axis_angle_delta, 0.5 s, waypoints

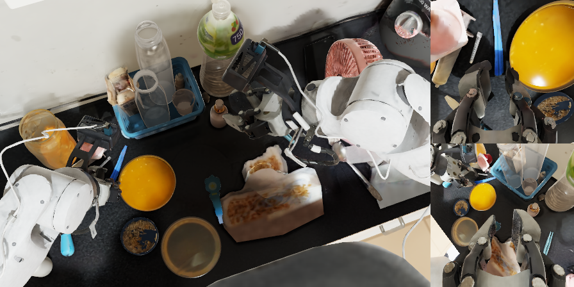R 449 -110 207, 47 63 -62, 68 -70 -21, 23. L 462 137 18, 27 -22 -94, -62 -79 1, 18. Camera 178 15 896, 31 -11 -94, -34 -94 0

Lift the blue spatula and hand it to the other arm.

right position: 0.0 -0.1 0.0; rotation: -0.13 -0.96 0.24 0.8; gripper: 2.2
left position: 0.5 -0.8 -0.7; rotation: 0.37 0.37 -0.85 0.4; gripper: 1.7
